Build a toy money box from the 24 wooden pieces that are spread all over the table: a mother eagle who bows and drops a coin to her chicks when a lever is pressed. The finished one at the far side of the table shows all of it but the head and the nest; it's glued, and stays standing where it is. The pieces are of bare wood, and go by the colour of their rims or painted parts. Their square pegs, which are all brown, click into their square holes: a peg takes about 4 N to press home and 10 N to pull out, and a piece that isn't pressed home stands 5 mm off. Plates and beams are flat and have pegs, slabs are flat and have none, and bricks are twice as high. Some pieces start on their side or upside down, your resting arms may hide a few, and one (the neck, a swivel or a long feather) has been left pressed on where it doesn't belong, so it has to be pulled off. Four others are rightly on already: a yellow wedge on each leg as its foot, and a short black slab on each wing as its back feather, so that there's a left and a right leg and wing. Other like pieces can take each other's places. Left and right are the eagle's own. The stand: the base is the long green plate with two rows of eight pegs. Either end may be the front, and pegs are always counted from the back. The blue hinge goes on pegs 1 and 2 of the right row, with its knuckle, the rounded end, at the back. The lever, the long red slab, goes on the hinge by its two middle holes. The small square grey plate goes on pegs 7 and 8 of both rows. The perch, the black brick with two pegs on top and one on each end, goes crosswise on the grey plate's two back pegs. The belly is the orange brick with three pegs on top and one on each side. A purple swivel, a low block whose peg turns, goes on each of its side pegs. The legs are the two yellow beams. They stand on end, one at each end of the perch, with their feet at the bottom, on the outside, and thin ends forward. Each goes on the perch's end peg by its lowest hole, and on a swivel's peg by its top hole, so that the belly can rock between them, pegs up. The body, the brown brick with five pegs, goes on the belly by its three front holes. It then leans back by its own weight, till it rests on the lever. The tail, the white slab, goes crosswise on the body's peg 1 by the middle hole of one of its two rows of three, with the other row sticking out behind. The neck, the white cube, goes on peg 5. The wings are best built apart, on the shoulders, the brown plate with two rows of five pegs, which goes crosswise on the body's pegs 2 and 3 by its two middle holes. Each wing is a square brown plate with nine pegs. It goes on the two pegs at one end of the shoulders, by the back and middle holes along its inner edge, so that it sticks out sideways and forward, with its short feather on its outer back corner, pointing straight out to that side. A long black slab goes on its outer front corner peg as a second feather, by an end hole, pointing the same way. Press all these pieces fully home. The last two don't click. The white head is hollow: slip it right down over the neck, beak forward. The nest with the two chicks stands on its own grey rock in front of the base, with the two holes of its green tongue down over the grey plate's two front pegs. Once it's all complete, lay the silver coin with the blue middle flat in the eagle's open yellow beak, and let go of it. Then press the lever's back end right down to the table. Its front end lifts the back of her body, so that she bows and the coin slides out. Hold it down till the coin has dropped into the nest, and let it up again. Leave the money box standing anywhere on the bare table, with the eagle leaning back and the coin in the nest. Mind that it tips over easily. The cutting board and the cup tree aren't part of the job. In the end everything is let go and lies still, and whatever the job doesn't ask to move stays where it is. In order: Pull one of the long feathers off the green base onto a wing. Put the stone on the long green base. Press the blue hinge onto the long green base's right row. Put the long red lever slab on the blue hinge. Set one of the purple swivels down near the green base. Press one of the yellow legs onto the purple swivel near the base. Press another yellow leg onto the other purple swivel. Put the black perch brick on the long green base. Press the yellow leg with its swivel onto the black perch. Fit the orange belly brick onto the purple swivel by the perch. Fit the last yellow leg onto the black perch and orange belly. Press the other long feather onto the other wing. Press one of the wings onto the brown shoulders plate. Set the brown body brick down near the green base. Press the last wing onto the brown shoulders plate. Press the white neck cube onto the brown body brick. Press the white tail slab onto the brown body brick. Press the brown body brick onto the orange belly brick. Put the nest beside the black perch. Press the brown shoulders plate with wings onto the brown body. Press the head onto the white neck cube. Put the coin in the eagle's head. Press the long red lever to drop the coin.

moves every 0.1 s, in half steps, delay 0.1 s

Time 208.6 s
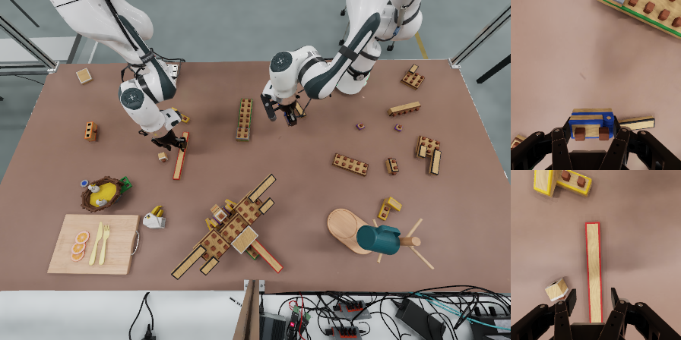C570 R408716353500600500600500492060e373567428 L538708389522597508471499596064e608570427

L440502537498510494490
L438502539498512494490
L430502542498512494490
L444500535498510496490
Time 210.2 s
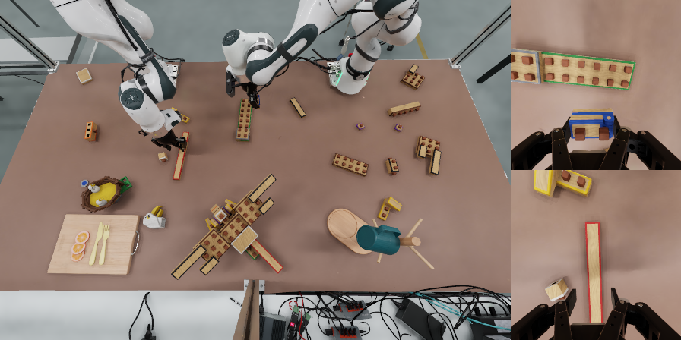C570 R408716353500600500600500492060e373567428 L500712416524597503496498600064e587584417

L446508537496508498490
L450510531494508498490
L455510528494508498490
L459508524494508498490
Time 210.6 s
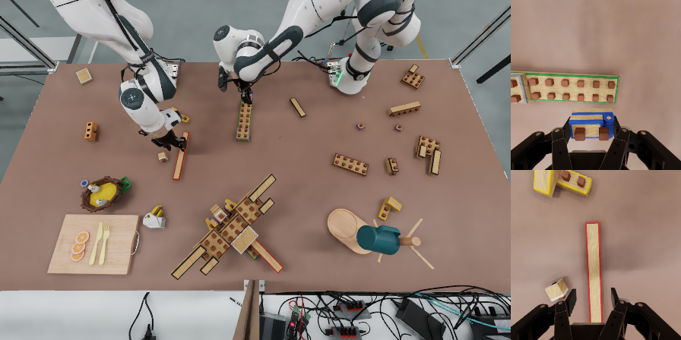C570 R408716353500600500600500492060e373567428 L492714423524597502501498600064e581589417

L467504518496506498490
L475504511
L482506503
L486506499
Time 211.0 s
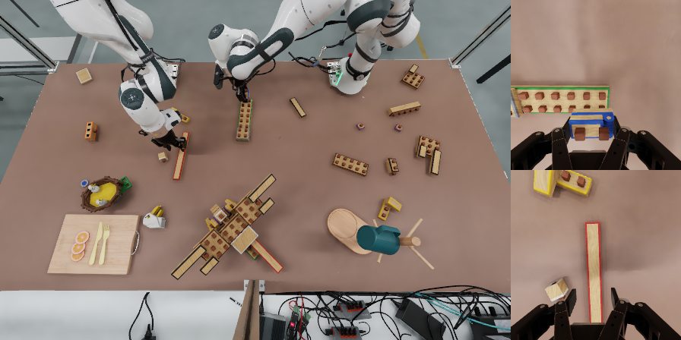C570 R408716353500600500600500492060e373567428 L487717428525597501505498600064e575593418

L488506499494502498490
L488504501494502498490
L488504503494502498490
L488502503494502498490
